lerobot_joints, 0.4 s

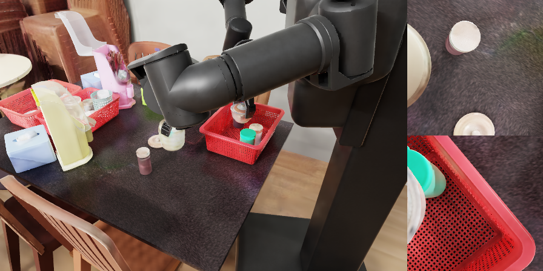R joints 89 -124 -52 -146 -136 20 -69, 159 -149 175, -1 0 -100, 50 -87 0, 85. L joints 100 152 74 -112 136 7 72, 385 -8 181, 33 -7 -94, -20 -98 0, 84. Camera 169 759 700, 12 -81 -57, -99 -14 0
{"right_j1.pos": 88.8, "right_j2.pos": -124.3, "right_j3.pos": -52.0, "right_j4.pos": -146.2, "right_j5.pos": -135.6, "right_j6.pos": 20.5, "right_j7.pos": -68.5, "right_grip.pos": 80, "left_j1.pos": 99.7, "left_j2.pos": 151.8, "left_j3.pos": 74.3, "left_j4.pos": -112.4, "left_j5.pos": 136.4, "left_j6.pos": 6.5, "left_j7.pos": 72.0, "left_grip.pos": 79}

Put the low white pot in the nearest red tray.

{"right_j1.pos": 86.2, "right_j2.pos": -111.2, "right_j3.pos": -46.8, "right_j4.pos": -151.1, "right_j5.pos": -128.4, "right_j6.pos": 28.0, "right_j7.pos": -67.4, "right_grip.pos": 68, "left_j1.pos": 101.9, "left_j2.pos": 155.7, "left_j3.pos": 70.1, "left_j4.pos": -110.1, "left_j5.pos": 132.3, "left_j6.pos": 5.7, "left_j7.pos": 68.7, "left_grip.pos": 67}
